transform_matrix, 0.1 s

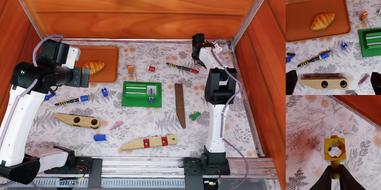R 537 -399 71, 26 -64 -72, -82 -54 18, 11. L 274 239 332, 58 -9 -81, -16 -99 -1, 90. Camera -146 5 957, 48 -2 -88, 0 -100 3
right matrix: 0.507 -0.822 0.260 0.537 -0.545 -0.539 -0.643 -0.399 0.668 0.184 -0.721 0.071; gripper: 0.011
left matrix: 0.800 -0.157 0.579 0.274 -0.131 -0.988 -0.086 0.239 0.585 -0.006 -0.811 0.332; gripper: 0.090

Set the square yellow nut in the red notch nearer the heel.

right matrix: 0.622 -0.720 0.308 0.528 -0.428 -0.642 -0.636 -0.366 0.656 0.264 -0.707 0.099; gripper: 0.000
left matrix: 0.800 -0.157 0.579 0.274 -0.132 -0.988 -0.085 0.239 0.585 -0.008 -0.811 0.332
